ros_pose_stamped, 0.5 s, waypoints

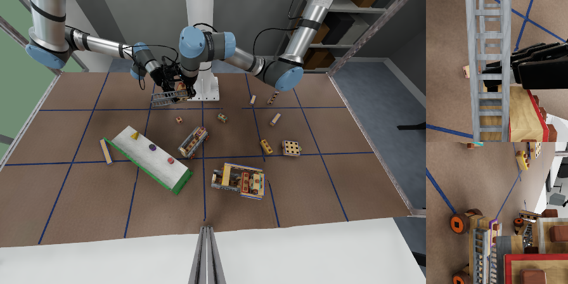R 328 -156 233, 73 52 -45, 25 41 88, 24. L 308 -80 292, -34 -18 -92, -87 -32 38, 63. Camera 857 1 809, -41 7 -91, 6 100 5
right_pose: {position: {x: 0.3277, y: -0.1561, z: 0.2330}, orientation: {x: 0.314, y: 0.791, z: 0.440, w: 0.285}}
right_gripper: {position: 0.0240}
left_pose: {position: {x: 0.3084, y: -0.0800, z: 0.2920}, orientation: {x: 0.807, y: -0.557, z: -0.090, w: 0.173}}
left_gripper: {position: 0.0626}

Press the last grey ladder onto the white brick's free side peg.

right_pose: {position: {x: 0.3298, y: -0.1546, z: 0.2367}, orientation: {x: 0.315, y: 0.791, z: 0.440, w: 0.285}}
right_gripper: {position: 0.0004}
left_pose: {position: {x: 0.3083, y: -0.0802, z: 0.2920}, orientation: {x: 0.806, y: -0.558, z: -0.091, w: 0.173}}
left_gripper: {position: 0.0229}
